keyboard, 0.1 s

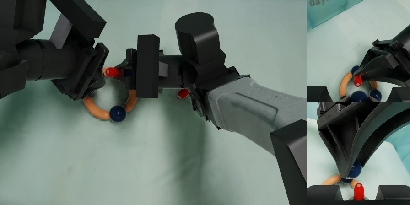R -65 596 230, -94 32 13, 3 -29 96, 15. L -109 552 205, 56 75 35, 65 -14 -74, 30. Camera 649, 0 96 28, 100 0 0

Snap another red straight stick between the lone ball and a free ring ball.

R> x15 L> x30
